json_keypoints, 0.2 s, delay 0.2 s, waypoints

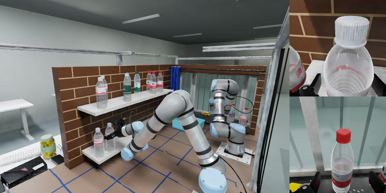R 299 -1024 213, -4 -91 -42, -100 5 0, 88. L 753 373 223, 89 13 -43, 15 -99 0, 88. Camera -125 1032 774, 61 -76 -22, -78 -62 0
{"right": {"points": [304.2, -915.3, 263.6, 352.6, -1026.7, 213.1, 245.1, -1021.4, 213.1]}, "left": {"points": [645.8, 357.0, 274.4, 761.0, 319.7, 223.2, 745.3, 426.1, 223.3]}}

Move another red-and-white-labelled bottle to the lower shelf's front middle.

{"right": {"points": [303.9, -915.1, 263.3, 352.4, -1026.6, 213.2, 244.9, -1021.0, 212.4]}, "left": {"points": [645.4, 356.2, 274.1, 757.9, 339.2, 223.0, 747.9, 406.0, 223.5]}}
